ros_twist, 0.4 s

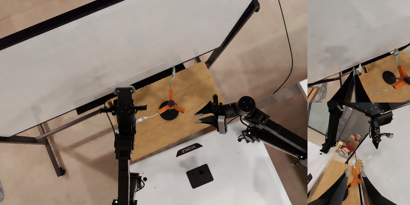R 156 -55 274, 17 98 -5, 78 -10 62, 31. L 340 196 343, 79 -11 -60, -28 -94 -20, 2. Camera 99 162 1473, 15 -6 -99, -37 -93 0

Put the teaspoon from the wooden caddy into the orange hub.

right_twist: {linear: {x: 0.000, y: 0.000, z: 0.000}, angular: {x: 0.00, y: 0.00, z: 0.00}}
right_gripper: {position: 0.030}
left_twist: {linear: {x: -0.034, y: -0.153, z: 0.012}, angular: {x: -0.10, y: -0.52, z: -1.11}}
left_gripper: {position: 0.000}
